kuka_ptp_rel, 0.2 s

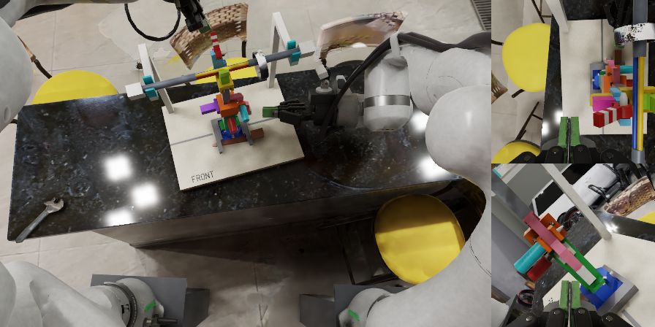R joints -3 35 5 -125 88 95 -116, 487 -27 122, -2 100 -5, 75 -2 -67, 0. L joints -28 -4 14 -114 -12 120 64, 553 113 361, 12 -24 -96, -95 -31 -4, 0. Camera 75 5 917, 32 2 -95, 4 -100 -1

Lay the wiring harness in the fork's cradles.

R: PTP_REL {A1 0.44, A2 1.10, A3 0.39, A4 1.22, A5 0.70, A6 0.47, A7 0.49}
L: PTP_REL {A1 -0.09, A2 0.05, A3 -0.12, A4 -0.31, A5 -0.18, A6 0.53, A7 -0.39}
L: GRIP(0.1)
